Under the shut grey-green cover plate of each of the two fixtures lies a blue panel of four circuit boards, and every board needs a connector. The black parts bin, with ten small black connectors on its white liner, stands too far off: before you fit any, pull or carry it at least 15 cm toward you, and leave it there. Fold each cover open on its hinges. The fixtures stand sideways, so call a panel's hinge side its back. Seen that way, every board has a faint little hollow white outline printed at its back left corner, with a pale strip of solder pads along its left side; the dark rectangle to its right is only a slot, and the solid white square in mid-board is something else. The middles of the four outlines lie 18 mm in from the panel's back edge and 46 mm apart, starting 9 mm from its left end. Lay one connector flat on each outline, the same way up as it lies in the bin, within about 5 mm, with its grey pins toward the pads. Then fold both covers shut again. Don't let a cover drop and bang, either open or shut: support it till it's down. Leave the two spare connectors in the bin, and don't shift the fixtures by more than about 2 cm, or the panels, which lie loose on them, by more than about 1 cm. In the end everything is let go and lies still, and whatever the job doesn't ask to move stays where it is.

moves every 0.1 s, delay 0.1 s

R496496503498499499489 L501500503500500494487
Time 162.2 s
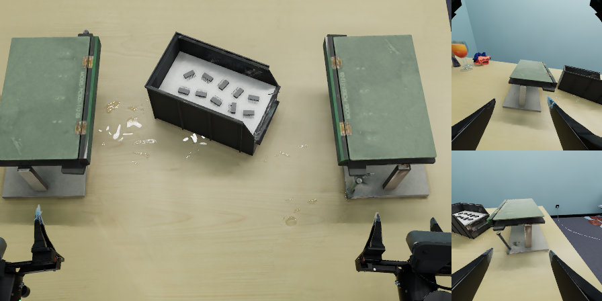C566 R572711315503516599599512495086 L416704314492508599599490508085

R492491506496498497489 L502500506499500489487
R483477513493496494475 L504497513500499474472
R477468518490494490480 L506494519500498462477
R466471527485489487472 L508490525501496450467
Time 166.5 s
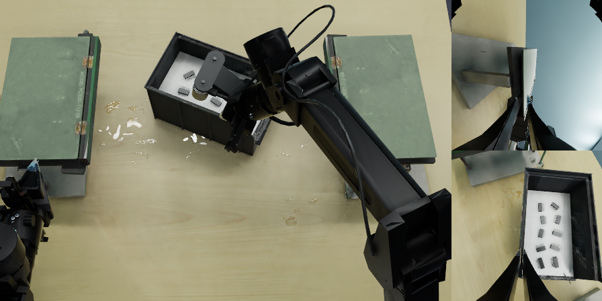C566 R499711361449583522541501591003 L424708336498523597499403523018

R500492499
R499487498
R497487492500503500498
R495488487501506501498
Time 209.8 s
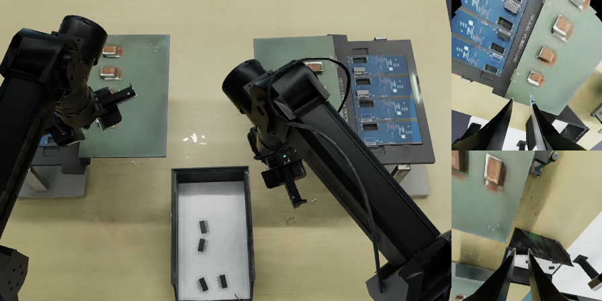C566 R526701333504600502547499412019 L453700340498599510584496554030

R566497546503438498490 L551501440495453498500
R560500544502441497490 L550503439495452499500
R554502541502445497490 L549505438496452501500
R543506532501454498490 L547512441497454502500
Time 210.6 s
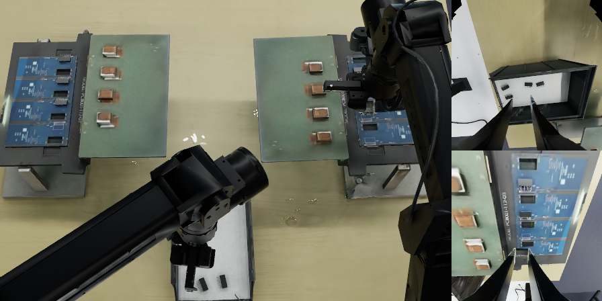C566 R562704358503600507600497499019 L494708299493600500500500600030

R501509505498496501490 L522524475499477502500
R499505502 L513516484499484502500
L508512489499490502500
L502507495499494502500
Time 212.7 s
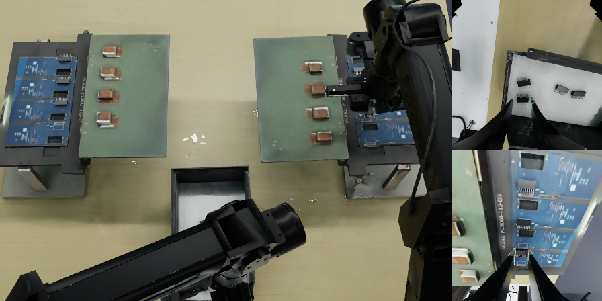C566 R562710360502600504600498503019 L500721290490599497477500597030

R501506502 L502503501
R500502501 L502502501501500498480
R500502501 L502502501501500498480
R500502501500500500514 L502501502501500499489
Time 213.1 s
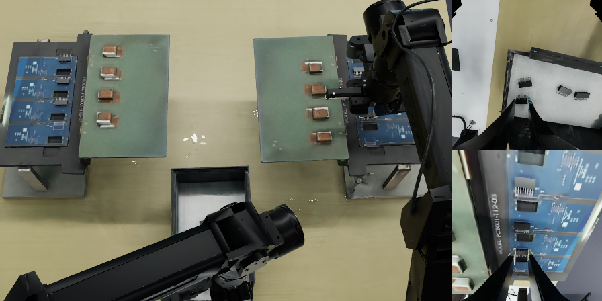C566 R563711360502600505600498503021 L501721290491600497477501597019

R500502501500500500512 L502501502501501500491
R500501501500500500507 L502497502501501500491
R499499501 L502494502501500499491
R499495501502500500500 L497483504501502499490
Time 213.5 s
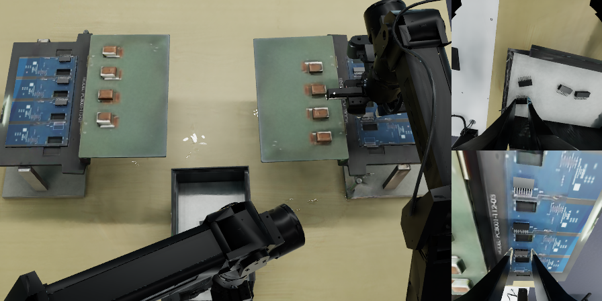C566 R563711360502600505600498502029 L501720290492600497477501597019

R499491500503500500500 L493473507501505500490
R495482496503502501500 L484464515500512500490
R491473492502504501500 L475460522500517500490
R482472482501508501500 L463464531500525500490
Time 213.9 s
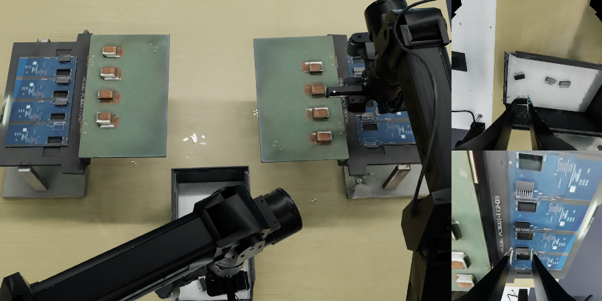C566 R561707360501600507600499501029 L497709295493600498488501599019

R475476473500512501500 L457469536500531500490
R464484464499518502500 L450478546501539499490
R458491459498522502500 L446485550501544499490
R451495454498526502500 L443492553502546499490
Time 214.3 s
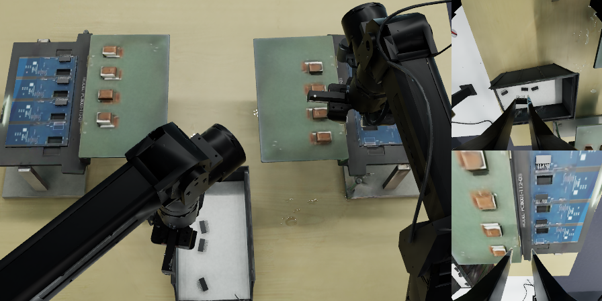C566 R548701346500600505599501483029 L478700311495600499529502596019

R447497450498529501500 L443496553503548500490
R445497448498531501500 L445497555504549500490
R445497447498533500500 L445497556505549500490
R446500447498534500500 L448500554505546501490
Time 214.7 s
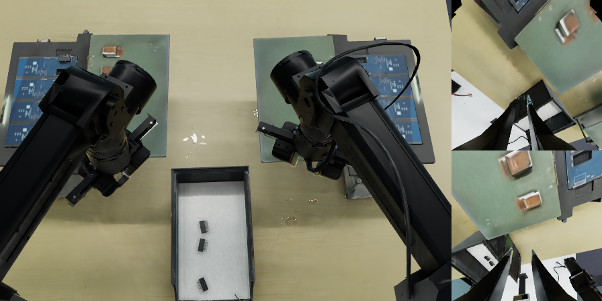C566 R526700325501600501587500452029 L454699330497600503575500566019

R447504446499533499500 L451500550504544502490
R450511450499532499500 L460504543503539502490
R452517454500530499500 L464508537501534502490
R459523462500527500500 L472511530500528501490
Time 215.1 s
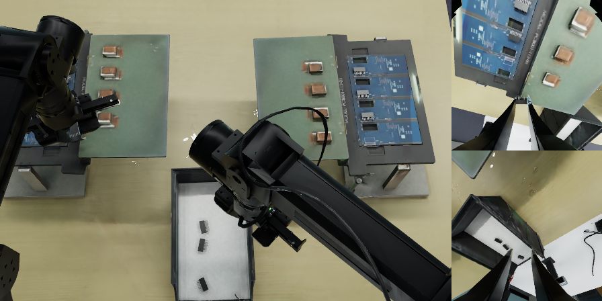C566 R506704303502600498565498424029 L436702347498600506597500525019

R464527467500524500500 L477513523500523501490
R471524475500520500500 L486509515500516501490
R476520479500516500500 L491504511500510500490
R485513487500511499500 L496500507500506500490
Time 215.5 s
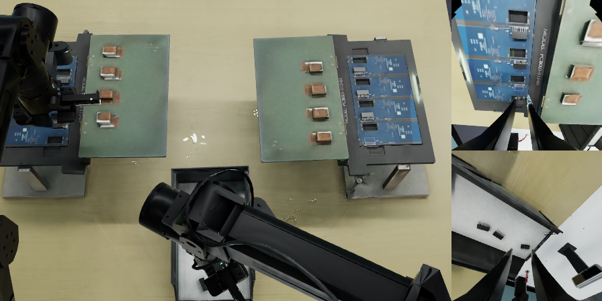C566 R493713292501600498546498411029 L429707354499600504600501504019

R491509491500508499500 L498499502
R497504496501505499500 L500498501
L500497501
L500498501
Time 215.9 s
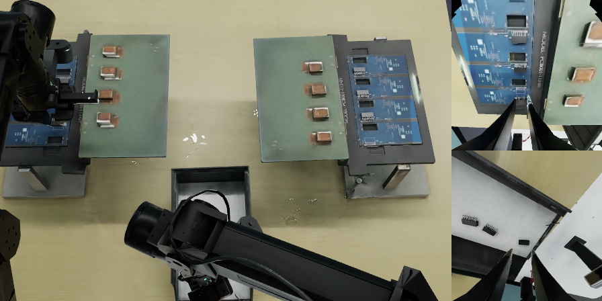C566 R491716289501600498540498408029 L428707354499600503600501502019

R502500500 L500498501
R502500500 L500498501
R502500501 L500498501
R502500501 L500498501
